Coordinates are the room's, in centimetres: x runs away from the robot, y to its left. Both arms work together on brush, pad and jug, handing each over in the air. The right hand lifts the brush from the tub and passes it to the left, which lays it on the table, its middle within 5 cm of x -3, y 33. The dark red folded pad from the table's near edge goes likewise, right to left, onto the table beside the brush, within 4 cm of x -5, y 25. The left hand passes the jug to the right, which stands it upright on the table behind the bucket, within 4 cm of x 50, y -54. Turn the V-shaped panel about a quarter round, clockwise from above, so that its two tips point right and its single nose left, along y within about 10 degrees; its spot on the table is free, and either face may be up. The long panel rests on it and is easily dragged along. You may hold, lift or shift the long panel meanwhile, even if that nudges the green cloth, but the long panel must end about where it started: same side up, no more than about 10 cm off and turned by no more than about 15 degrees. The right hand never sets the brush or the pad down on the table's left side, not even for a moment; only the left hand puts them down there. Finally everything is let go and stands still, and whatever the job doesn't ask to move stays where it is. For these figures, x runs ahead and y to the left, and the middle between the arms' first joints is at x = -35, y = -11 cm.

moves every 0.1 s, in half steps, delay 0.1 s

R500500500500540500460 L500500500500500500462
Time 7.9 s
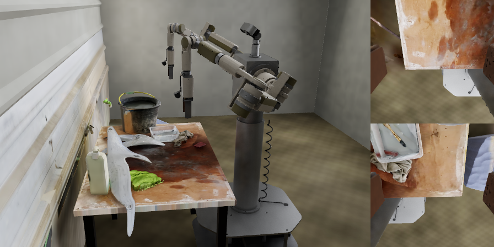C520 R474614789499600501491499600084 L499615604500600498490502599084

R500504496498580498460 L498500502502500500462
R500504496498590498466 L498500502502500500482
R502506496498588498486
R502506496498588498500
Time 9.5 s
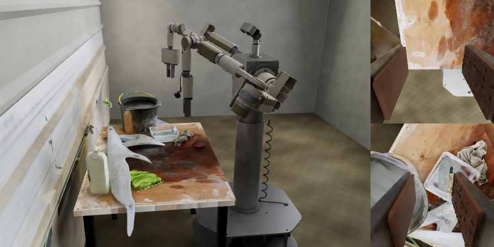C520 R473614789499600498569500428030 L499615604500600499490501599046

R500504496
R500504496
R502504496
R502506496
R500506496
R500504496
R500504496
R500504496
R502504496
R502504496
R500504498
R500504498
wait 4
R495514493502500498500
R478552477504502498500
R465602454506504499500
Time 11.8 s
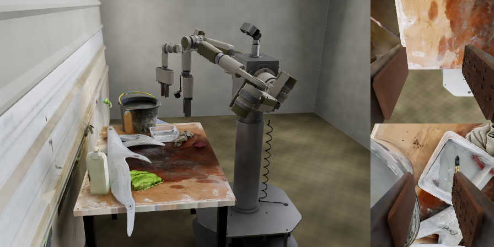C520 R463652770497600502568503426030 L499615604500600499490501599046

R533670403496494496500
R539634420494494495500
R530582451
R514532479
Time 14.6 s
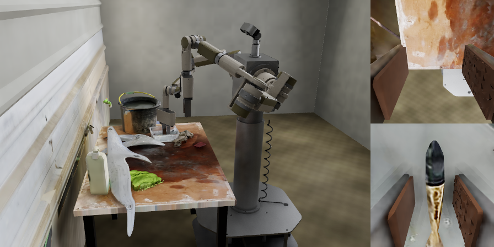C520 R466704756499600500569500428030 L499615604500600499490501599046

R500502500
R500504500
hold
R500504500
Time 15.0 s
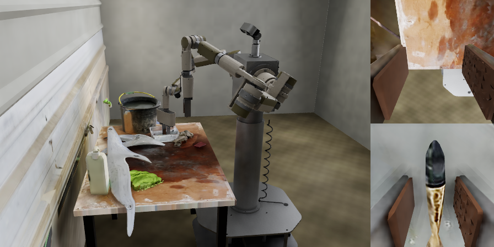C520 R466704756499600500569500428030 L499615604500600499490501599046

R500500500
R500500500
R500500500
R500496500
R502496502
hold
R500500500500500500470
R500500500500500500470
R500500500500500500486
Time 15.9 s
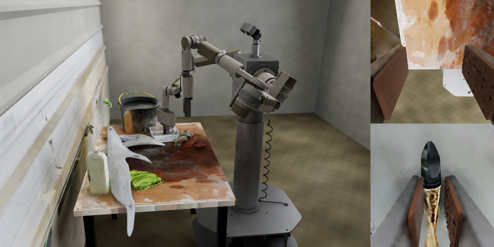C520 R466704756499600500570500428015 L499615604500600499490501599046

R500500500500500500486
R498500500500500500486
R500484500
R500468500
R498432500
R498404500
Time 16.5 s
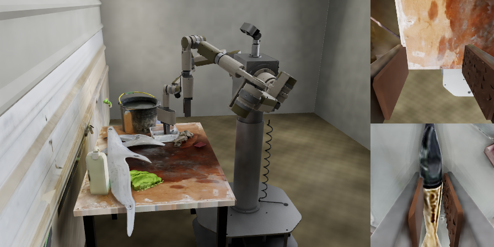C520 R467698755501600499570499429015 L499615604500600499490501599046

R512404479498498504490
R529416461493496507490
R542428446491492509490
R552434435491490509490
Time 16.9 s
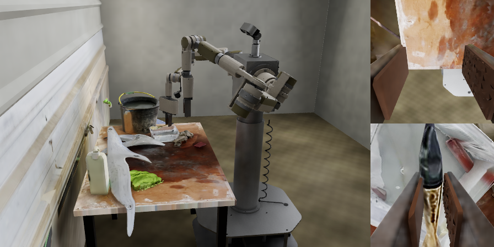C520 R473680749497600496572500430015 L499615604500600499490501599046

R556436434491490509490
R556436432491490509490
R556438432491490509490
R556438432491490509490
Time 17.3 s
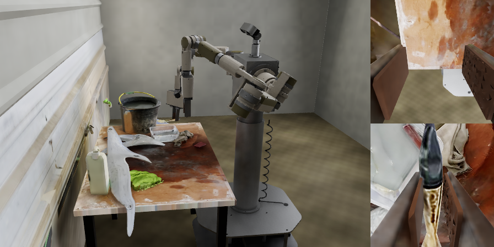C520 R484667734491599488576499435015 L499615604500600499490501599046

R531462461493492505490
R507488491
hold
hold
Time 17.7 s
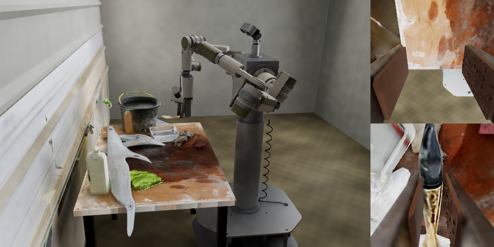C520 R489662729489598485578499438015 L499615604500600499490501599046

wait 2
L493500507
L477502528500494500500
L457508558502484498500
L442514588504478496500
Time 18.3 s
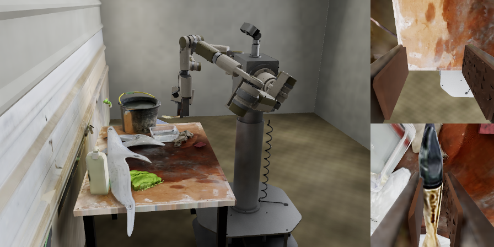C520 R489662729489598485578499438015 L495616610501600500484500599046

L431522615507474495500
L426532643507470493500
L429544667505466491500
L439556686505466489500
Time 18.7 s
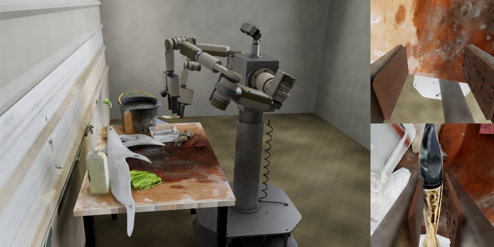C520 R489662729489598485578499438015 L479622638505600506460497592046

L455566700507466489500
L473570704508464487500
L491572702506466487500
L507570692506468487500
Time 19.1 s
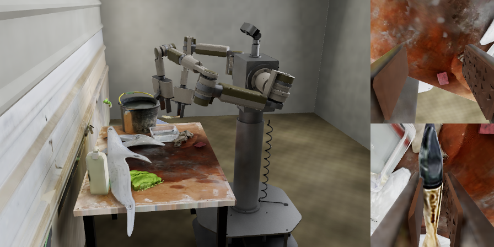C520 R489662729489598485578499438015 L472636680511599513436497576046

L521562671506474487500
L526552642503478488500
L526538606503484492500
L517524562500492496500
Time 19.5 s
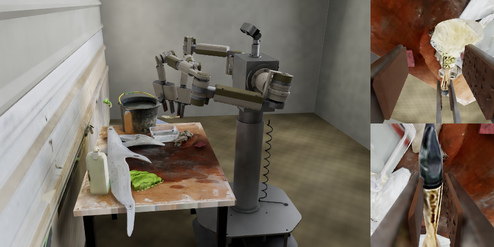C520 R489662729489598485578499438015 L476647710515597519423500564046

L507510523
L503502506
hold
hold
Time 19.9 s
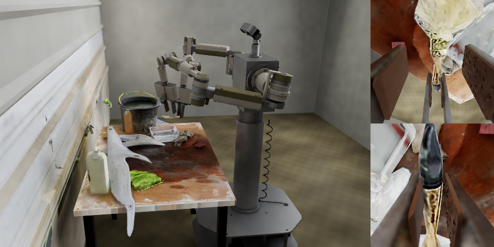C520 R489662729489598485578499438015 L477648713516597519422500563046

hold
L501526506
L504572519
L507580523
L509542513
L504510504
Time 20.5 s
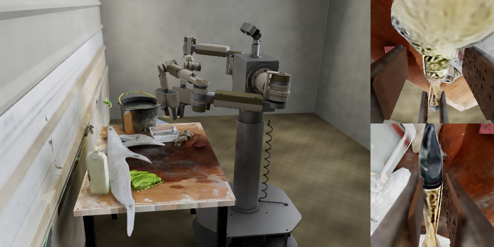C520 R489662729489598485578499438015 L478660716516597518422501563046

hold
hold
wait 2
L500500500500500500460
L500500500500500500460
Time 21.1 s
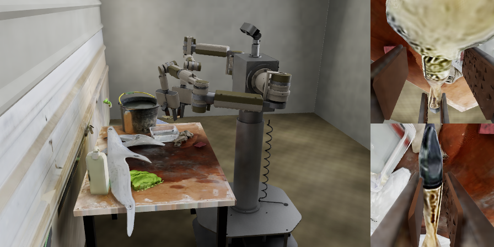C520 R489662729489598485578499438015 L478660716516597518422501563025

L500500500500500500475
L500500500500500500484
L500500500500500500484
L500500500500500500484
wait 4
R500500500502500500540
R500500500500500500540
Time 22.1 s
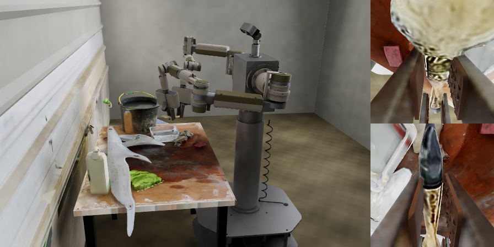C520 R488662729489598485578500438026 L478660716516597518422501563017

R500500498500502500540
R500500498500502500519
R500500500500502500509
hold
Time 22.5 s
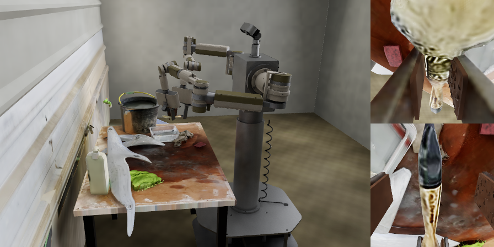C520 R488662729489598485578500438071 L478660716516597518422501563017

hold
hold
hold
R499456512
R497410524
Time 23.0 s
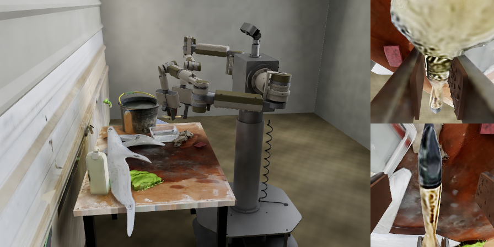C520 R490659730490598486578498437071 L478660716516597518422501563017

R492434517
R493478505
hold
hold
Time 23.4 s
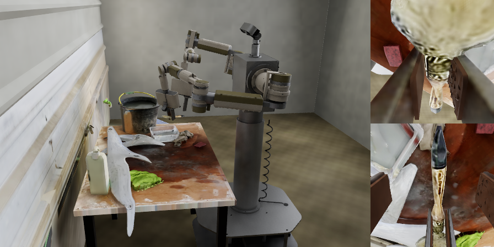C520 R488650732489598485578500437071 L478660716516597518422501563017

hold
L497502490
L490510467502504500490
L481518432502508498490
L476528395500512498490
L475538366500514498490
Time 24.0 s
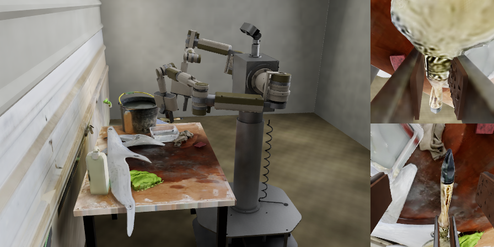C520 R488650732489598485578500437071 L474663704517597519426500568017

L482546341502516498490
L492554318502520496490
L508560302503520494490
L529564296503520494490
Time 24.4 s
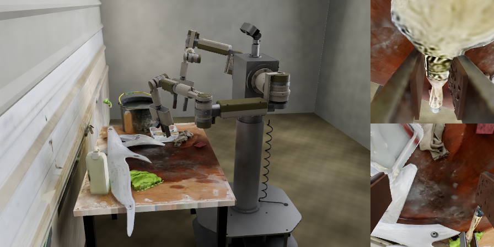C520 R488650732489598485578500437071 L473674668522596517438501579017

L547564292503522494490
L567562296503524492490
L582558304503522492490
L595552319503520492490
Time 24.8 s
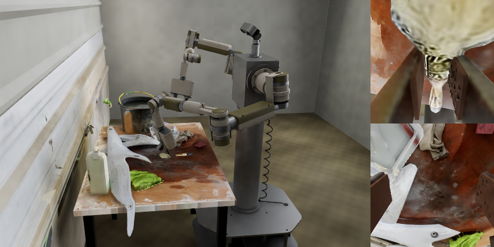C520 R488650732489598485578500437071 L486687626530594514454501589017

L603542338505518491490
L604534361505518491490
L597524384503516492490
L583516409503512494490
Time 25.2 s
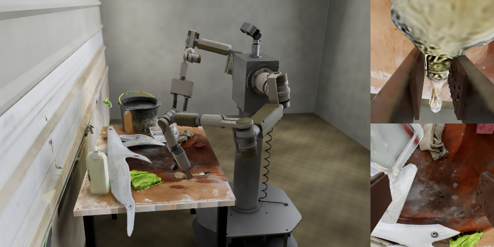C520 R488650732489598485578500437071 L507694597537592512468500595017

L564512435502508496490
L538506462
L516502486
L502500496
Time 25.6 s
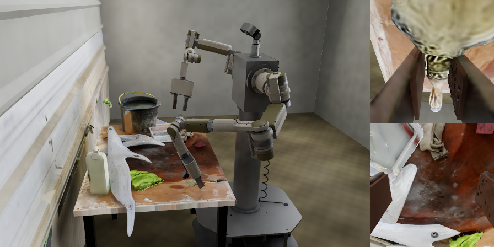C520 R488650732489598485578500437071 L516696588540591512472500596017

hold
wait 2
L500508500
L500516500
L502518500
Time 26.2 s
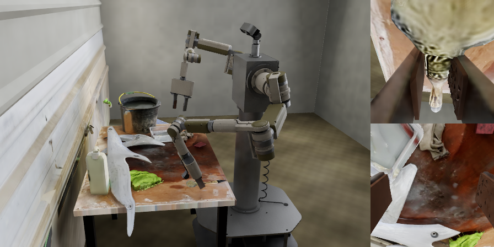C520 R488650732489598485578500437071 L516697587540591512472500596017

L502518500
L500518500
L500518500
L500518500
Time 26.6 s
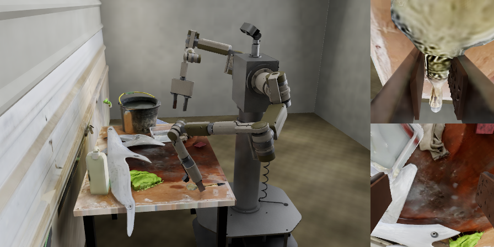C520 R488650732489598485578500437071 L516701587540591512472500596017

L500518500
L500510500500500498530
L502502500500500498530
L500500500500500500520
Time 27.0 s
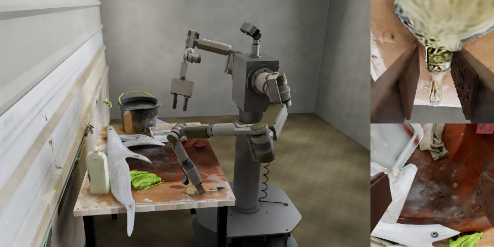C520 R488650732489598485578500437071 L516703587540591512472500596046

hold
hold
hold
L486468498
L470434497
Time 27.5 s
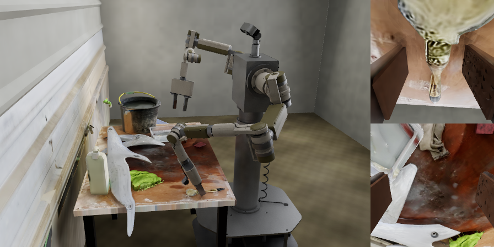C520 R488650732489598485578500437071 L515701587540591512472500596046

L464428516500500502525
L468434539500500502525
L481462528500502500508
L493490509
